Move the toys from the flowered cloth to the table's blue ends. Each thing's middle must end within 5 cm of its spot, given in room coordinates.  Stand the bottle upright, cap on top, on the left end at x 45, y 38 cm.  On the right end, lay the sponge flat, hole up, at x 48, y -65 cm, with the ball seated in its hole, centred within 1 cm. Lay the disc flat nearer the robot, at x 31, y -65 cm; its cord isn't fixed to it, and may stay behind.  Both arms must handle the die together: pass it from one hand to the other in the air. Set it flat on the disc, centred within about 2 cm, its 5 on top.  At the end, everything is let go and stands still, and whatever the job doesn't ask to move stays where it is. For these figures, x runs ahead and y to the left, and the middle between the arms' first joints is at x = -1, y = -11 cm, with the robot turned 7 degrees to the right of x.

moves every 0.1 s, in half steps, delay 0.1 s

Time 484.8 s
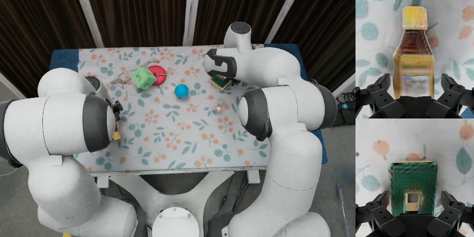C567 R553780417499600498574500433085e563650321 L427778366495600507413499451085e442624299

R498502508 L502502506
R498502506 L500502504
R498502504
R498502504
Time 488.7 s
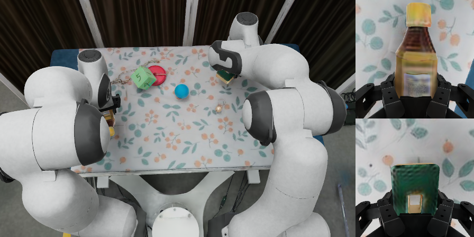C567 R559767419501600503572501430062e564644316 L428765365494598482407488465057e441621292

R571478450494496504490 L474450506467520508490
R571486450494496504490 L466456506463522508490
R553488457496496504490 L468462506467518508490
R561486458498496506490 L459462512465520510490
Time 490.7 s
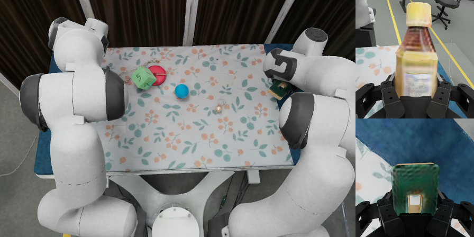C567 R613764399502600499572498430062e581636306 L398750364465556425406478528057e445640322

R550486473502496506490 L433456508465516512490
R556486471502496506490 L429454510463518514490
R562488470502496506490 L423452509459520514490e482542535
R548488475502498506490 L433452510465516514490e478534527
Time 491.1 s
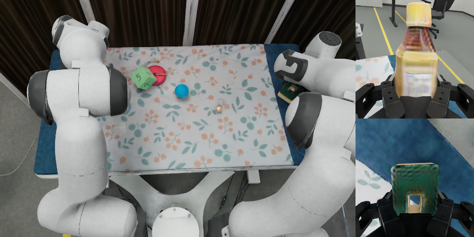C567 R623764395502600499572498431062e584636305 L391748364456543421410482540057e444645327

R554502473502498506490 L429454510463518514490
R558518473504498506490 L421454511459520514490
R541518480504496506490 L435452512467516512490
R527540490502496506490 L441462512463516514490e474538524
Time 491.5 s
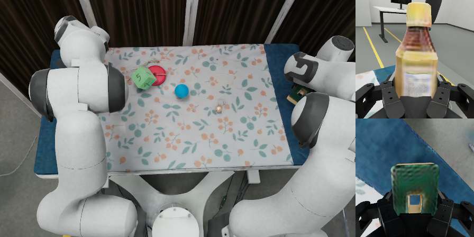C567 R632765391502600499572498430062e587636304 L381747364448529420415489551057e442650331

R510556497502496506490 L443468513461520514490e470542526
R498556504502498506490 L453488513467516514490
R496550506502498506490 L463504512479508513490
R496536508502498506490 L475508511487504511490
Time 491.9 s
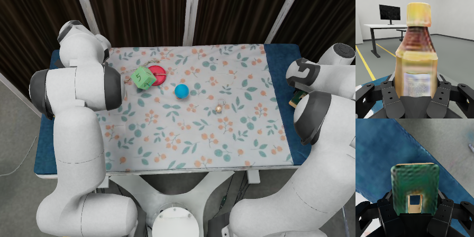C567 R635772389502600499572498431062e589638306 L375749364441516421420496560057e439656335

R495520510504498506490 L481496513491502511490e467528514
R497514512504498506490 L483490515495502512490e463520508
R497512512504498506490 L483484515497502514490
R497512512504498506490 L483480513499500514490
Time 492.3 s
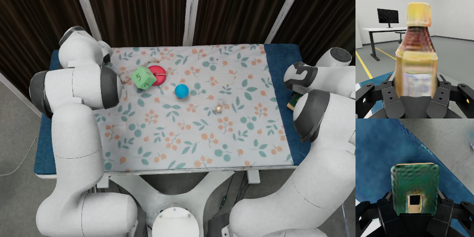C567 R635776389502600499572497430062e590640308 L374755364440514421421499561057e436660337

R497510512504498506490 L483472511499500516490
R497510512504498506490 L487476511499500516490e474510502
R497512512504496506490 L487482511499502516490e470514502
R497512512502496506490 L485488509499502516490
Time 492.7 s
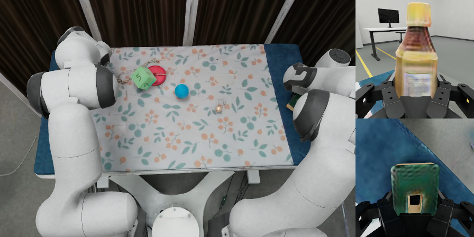C567 R635778389502600499572498430062e591641309 L374756365440514421420499560057e433662338

R497514512502498506490 L485494509501500514490
R497510512502498506490 L485494509501502514490
R497506514504498506490 L483492509501502514490
R497502514504498506490 L483492509501502512490e484512503
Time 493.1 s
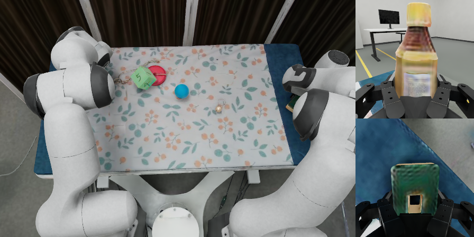C567 R635779388502600499572497431062e591642309 L374756365440513421420499560057e431662338

R497500514504498506490 L483492509501502512490
R497500514504498506490 L483492509501502512490
R497500514504498506490 L483492509501502512490
R497500514504498506490 L483492509501502512490
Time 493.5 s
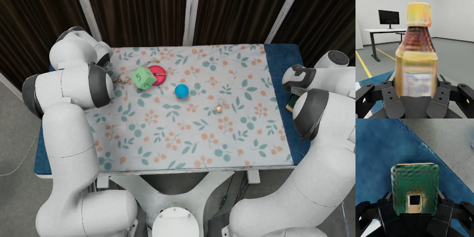C567 R635780388502600499572498431062e591642309 L374756365440512421420499560057e430663338

R497500514504498506490 L483492509501502512490
R497502512502498506490 L486494507501502510490
R499502512502498506490 L488492505502500508490
R502502508 L494492504
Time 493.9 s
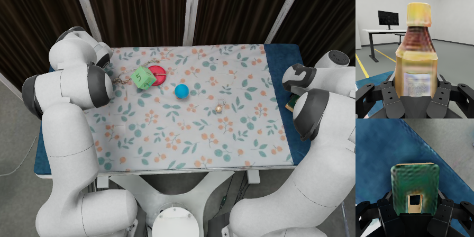C567 R634779389501600500572499431062e591642309 L373756366439511421421496561057e429664338

R502502506 L496492502
R500500504 L498492502
L498492502
L498492502
R500500502500500502522 L498492502500502504528
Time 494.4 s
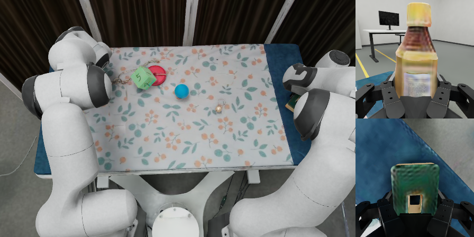C567 R634780390501600500572500431062e591643310 L373756366440510421420496560057e429664338

R500500502500500502522 L498492502500502502528
R500500502500500502522 L500494502500500502528
R500500502500500502515 L504494500500500500521
R500500502500500502506 L504496498500500500512
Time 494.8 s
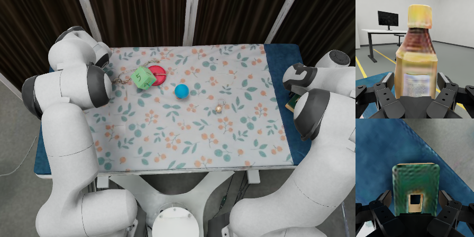C567 R634780390501600500572500431081e592643310 L372756366439510422421494561077e429664338

L506498496
L506498496
L506498496
L506498496
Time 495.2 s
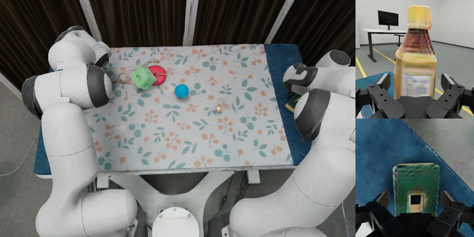C567 R634780390500600501572500431084e592643310 L372755366439510422421493561085e429664338

L506498496
L506498496
L506498496
L506498496
R500474498 L515492509502500496500
R500450498 L525486522504500492500
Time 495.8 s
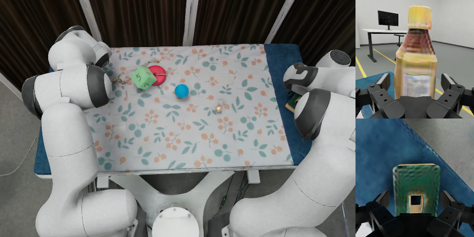C567 R634780390500600501572501431084e592643309 L372755367439510422421493561085e429664338

R500422498500502500500 L536478536509500491500
R498398496500506500500 L543470547511500489500
R496386492500510500500 L547466553513498487500e496484492
R477388489500518500500 L549464549515498483500e491476487
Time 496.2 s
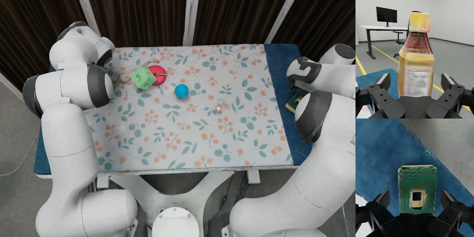C567 R635772392499600500572501431084e591640307 L376754371438514423422493562085e430663338

R459398487500524498500 L549468545517498479500
R445412487498526498500 L542470539517500479500
R419438485498524498500 L536474528517500477500
R403458482498520498500 L535478520518502475500
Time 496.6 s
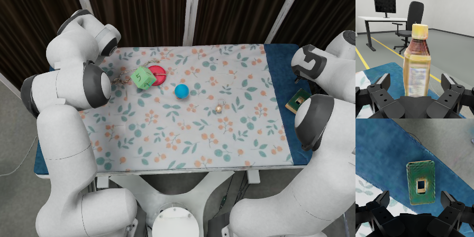C567 R631757393498600501566502425084e587634301 L383749379438524425422493562085e429660337

R393474479498520498500 L535484518520504473500e476450464
R419484477498514498500 L523492509515504477500e472458468
R421488477498514496500 L522494505516506475500
R421490477500516496500 L522494505517506477500
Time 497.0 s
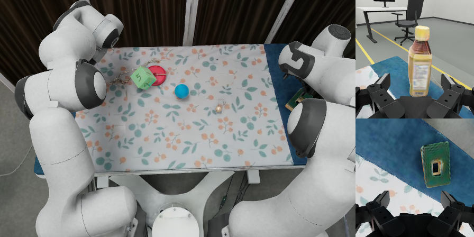C567 R617754394498600500561502420084e582631299 L389746382440534428422496563085e428656334

R411492479500518496500 L528492508520508475500
R431492480500514494500 L524492503515508479500
R427492483502514494500 L528488502517508479500e480452459
R425492485502514494500 L530488502517508477500e477450454
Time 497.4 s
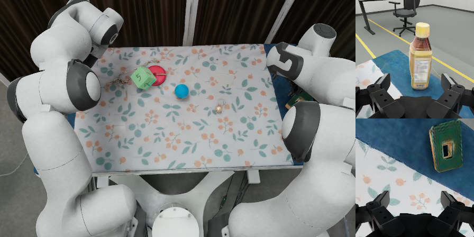C567 R606754394497600499556501417084e578629298 L392744384441544432423497564085e426651330

R415494485502516492500 L534490504520508473500
R433494486502514492500 L522492501517506479500
R429494486504514492500 L524492501517506479500
R429494486504514492500 L530492502517508477500
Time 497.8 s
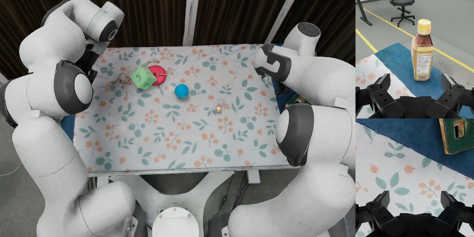C567 R594754395496600498551500414084e575628297 L396742386444554437425499566085e423647326

R419494485504516492500 L536490504520508475500e483456451
R439494484504512492500 L528490502515508479500e480464459
R435494486504514492500 L528488502515508479500
R431494488504514492500 L528492504517508477500
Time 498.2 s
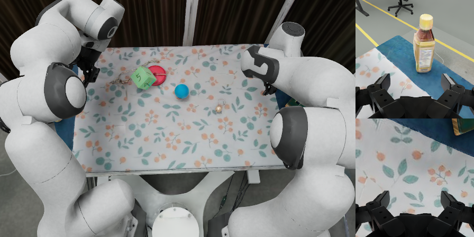C567 R582754395496600498546500411084e572628297 L400740388447563443427500568085e422643322

R421494489504516492500 L534492506520508475500
R439494488504512492500 L528492502515508481500
R435494488504514492500 L528488502515508481500e487468457
R433496488504516492500 L532488504517508479500e483468453
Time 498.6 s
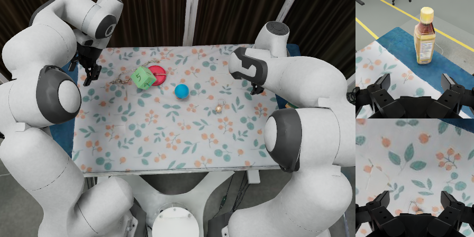C567 R570754396496600498541500409084e569628297 L404738390451571449429501570085e420639317

R423496489504516492500 L536488506520508475500
R441496488504512492500 L524494503515506479500
R436496490504512492500 L526492502515508479500
R432498494504514492500 L532492504517508479500e489472455
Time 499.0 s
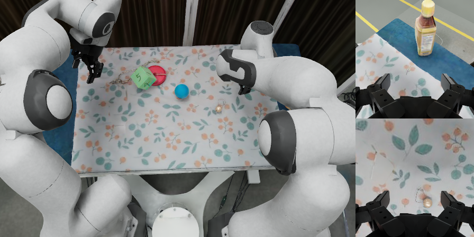C567 R559754395496600498536499407084e566628297 L408736392456578456431501572085e418636313

R422498497504516492500 L538488506519510477500e485472451
R440498498504514492500 L530490502515508481500
R436500502504514492500 L528492504515508481500
R434502506504514492500 L532492506517508479500
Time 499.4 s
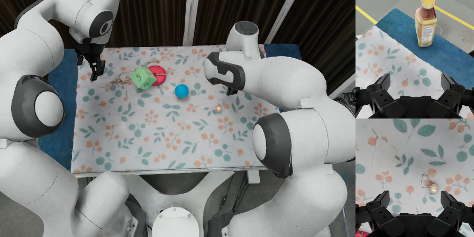C567 R547754395497600498531499405084e563628297 L413733393461585463433502574085e415634308

R421504507504516494500 L538490508519508477500e481480455
R439504508504512494500 L528492502515508483500e474488462
R435506508504514494500 L528490504515508481500
R431506510504514494500 L529496510517508479500
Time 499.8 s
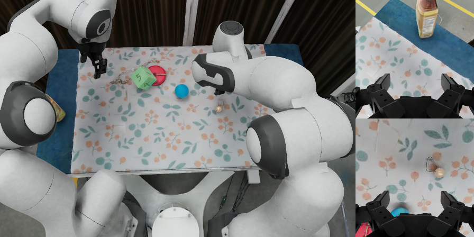C567 R536754395497600499525499403084e560628298 L417730395467590470435502576085e413632304

R421506511504516492500 L537498514519508477500
R437506510502512492500 L531502510515506481500e455508475
R435506510502512494500 L532500508513508481500e447514475
R439506508502514494500 L531500510515508481500
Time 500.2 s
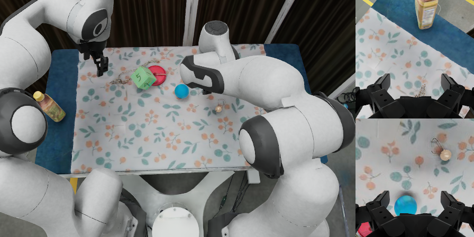C567 R525754395497600499520500402084e557630299 L421728396473594478437501578085e410631300

R441506508502514494500 L529504514515506479500
R445506507500512492500 L527506516515504481500e435532486
R460504506500510492500 L521510511513504485500e432538492
R468504506502510492500 L523510511511504487500
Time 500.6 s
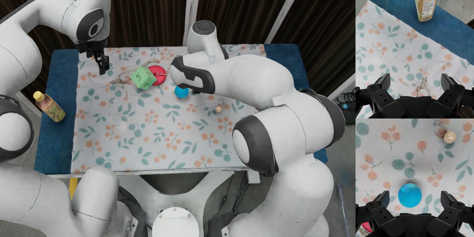C567 R515755396497600499515500401084e554631301 L424726397479596484440500580085e404633297

R476504507502508492500 L524512507509502487500
R480504507502508492500 L520512505507502488500e438546502
R482504505502506494500 L518510505507502490500e438548502
R482502505502506494500 L518510503505500490500
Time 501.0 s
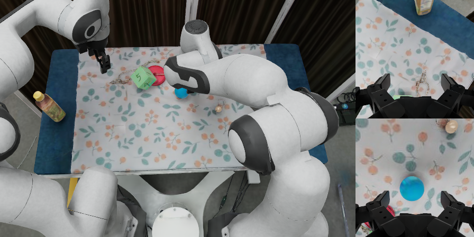C567 R511755396497600499512500401084e552633302 L425726399482598488441499581085e398636296

R484502503502506494500 L518510501505500488500
R484502503502506492500 L516510499505500490500e448548503
R486502501502506492500 L512506499502500492500e450548503
R492502502502504492500 L512508497502500494500
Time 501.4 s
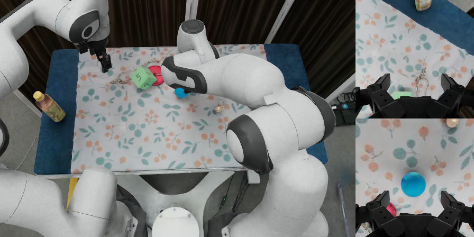C567 R508755397497600500511500401084e551633303 L427726400485598490441499581085e393641296

R496502502502504492500 L512510497500500492500
R502502502502504494500 L510510497
R504502502502504494500 L506508496
R504502502502504494500 L506508496
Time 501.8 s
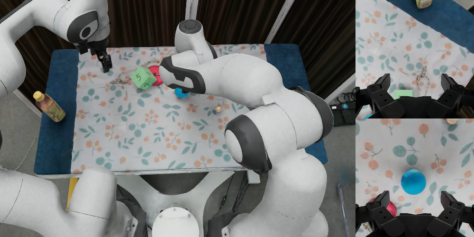C567 R507755397497600499510500401084e550634303 L427726400487599491441500581085e389644297

R504502502502504494500 L504506496
R504502502502504494500 L504506496
R504502502502504494500 L504506496
R504502500502504494500 L504506496
R504502500502502494500 L504506496
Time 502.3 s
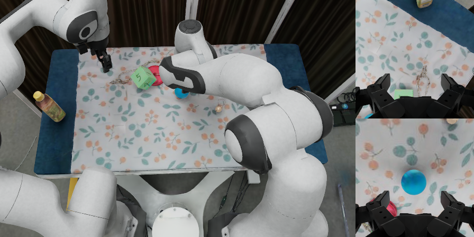C567 R507755397497600500509500400084e550634303 L428726399487599491441500581085e389644297

L504506496
L504506498
L504506498
L502504498
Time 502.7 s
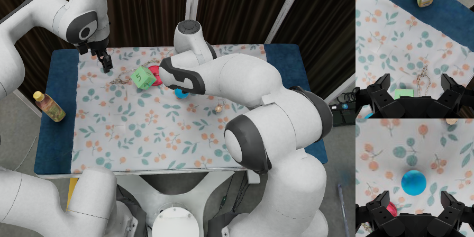C567 R507755397498600500509500400084e550634303 L428726399488599491441500581085e388645297

hold
hold
hold
hold
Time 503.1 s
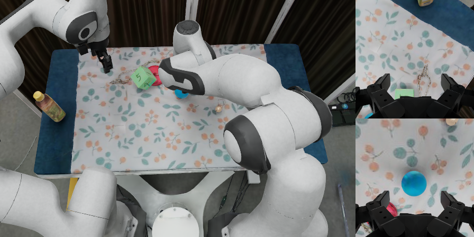C567 R507755397500600500509501400084e550634303 L428727399488599491441501581085e388646297

hold
R498520502
R492540504
R490562503
R490576507
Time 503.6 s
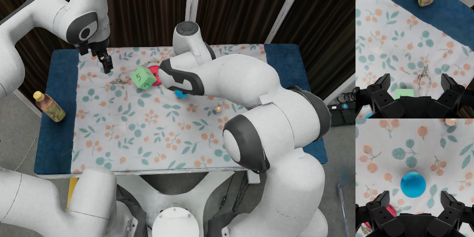C567 R507758396500600500509500400084e549635304 L428727399488599491441501581085e388646297

R491562509
R493556512
R493548512
R493542514
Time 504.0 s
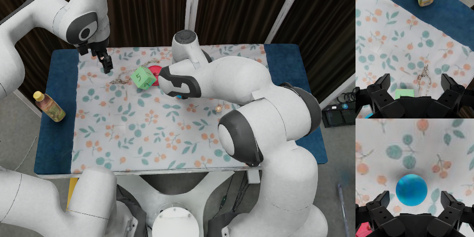C567 R507767396501600499509499400084e548639308 L428727399488599491441501581085e388646297

R493532512
R493528512
R493524512
R495522512
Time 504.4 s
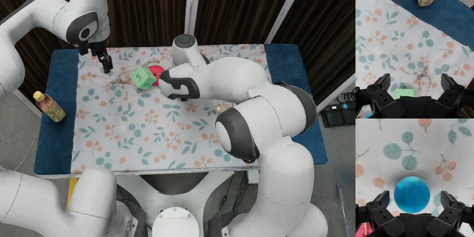C567 R506773396501600499509499400084e547641310 L428727399488599491441501581085e388646297

R495522510
R495522510
R495524510
R493520510
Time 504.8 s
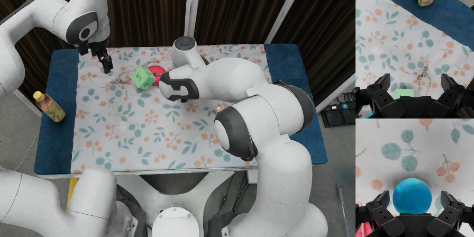C567 R507775396501600499509499400084e546642312 L428727399488599491441501581085e388646297

R493514510
R493508510
R495504510
R495502510
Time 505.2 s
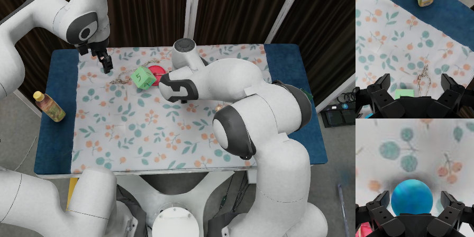C567 R506778396501600499509499400084e546644313 L428727399488599491441501581085e388646297

R498502508
R498502504
hold
hold
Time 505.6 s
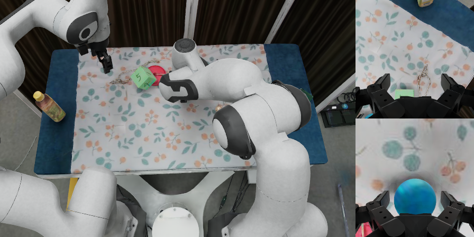C567 R506778397500600501509501400084e546644313 L428727399488599491441500581085e388645297

hold
hold
hold
R500498500500500500460
R500498500500500500460
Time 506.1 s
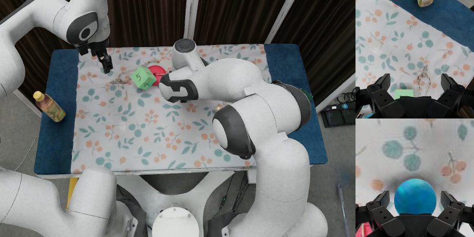C567 R506778398500600501509501400083e546644313 L428727399488599491441500581085e388645297

R500500500500500500460
R500500500500500500460
R500500498498500500460
R500500498498500500460
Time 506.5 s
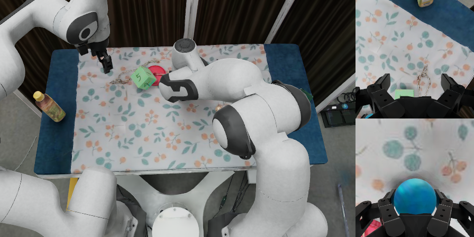C567 R506778398500600501509501400060e546644313 L428727399488599491441500581085e388645297

R500500498498500500460
R500500498498500500460
hold
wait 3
R500476498 L506502502
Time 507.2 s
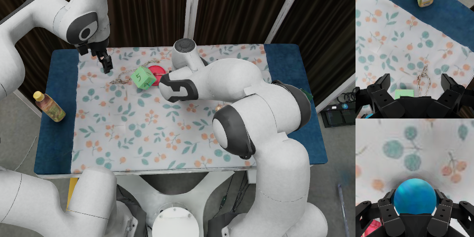C567 R506778398500600501509501400060e546644313 L428727399488599491441500581085e388645297

R500452498 L510506505
R504424498 L514508505
R508400495 L518510507e487528519
R511388491 L519510509e483534523
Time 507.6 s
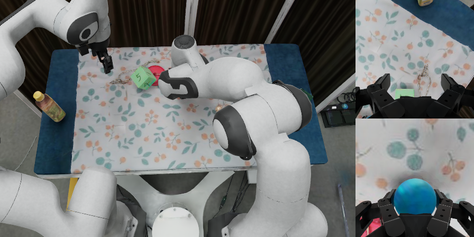C567 R506774399500600500509500400060e546643312 L429727399488599491442500581085e388646297

R537398484 L523512511
R563416480 L527514510
R586436475 L526514508
R602458470 L525516510e484544535
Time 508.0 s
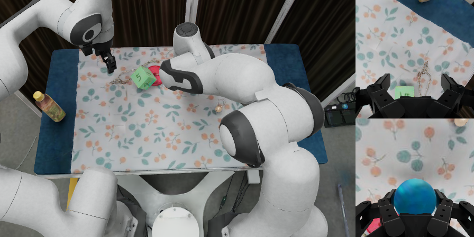C567 R510760401502600501508501400060e549637306 L431728400488599492442499581085e387647299

R606470464 L525518512e486546539
R607478462 L527518512
R574482464 L521514511
R572484466 L521514513
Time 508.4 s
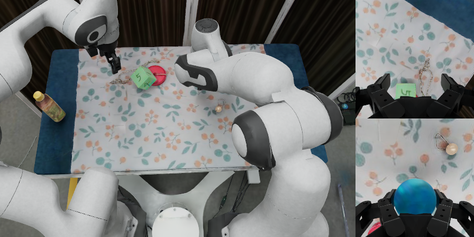C567 R525757400502600500508500400060e555633303 L435730401488599493442499582085e387650301

R574486468502496504490 L521514513
R586488469502496504490 L525516516e495542542
R568488472504498506490 L519514513e494544540
R574488474504498506490 L523516515
